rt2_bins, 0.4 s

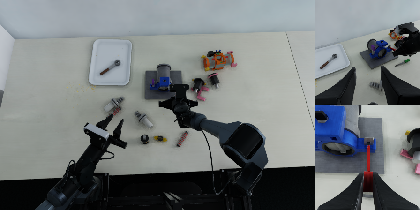R 358 -66 71, 65 -2 -76, -2 -100 1, 12. L 221 178 211, 86 -45 -23, -46 -89 0, 42. Camera -5 42 993, 34 -2 -94, -3 -100 1

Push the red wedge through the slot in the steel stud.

0 134 128 126 128 128 128 255 128 128 128 128 128 128 146
